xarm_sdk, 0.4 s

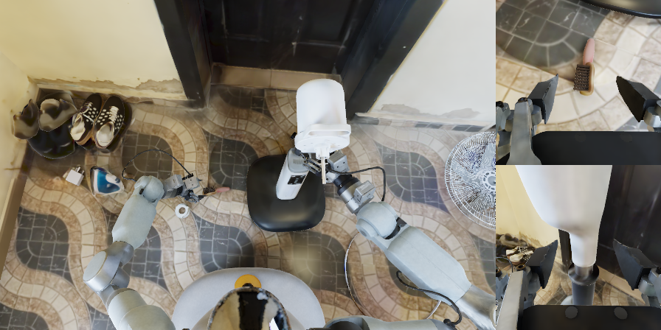R 529 -168 654, 83 55 -12, 55 -83 -1, 63. L 505 192 104, 20 -55 -81, -95 -33 -1, 68. Camera 152 3 1675, 28 0 -96, 0 -100 0
right.set_servo_cartesian([529.1, -168.2, 654.5, -176.8, -82.9, 30.3])
right.set_gripper_position(582)
left.set_servo_cartesian([505.1, 192.1, 104.1, -179.5, -35.4, -71.2])
left.set_gripper_position(629)

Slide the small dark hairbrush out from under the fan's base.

right.set_servo_cartesian([501.9, -186.0, 670.1, -177.5, -83.0, 31.0])
right.set_gripper_position(590)
left.set_servo_cartesian([505.4, 192.2, 104.2, -179.5, -35.4, -71.2])
left.set_gripper_position(634)
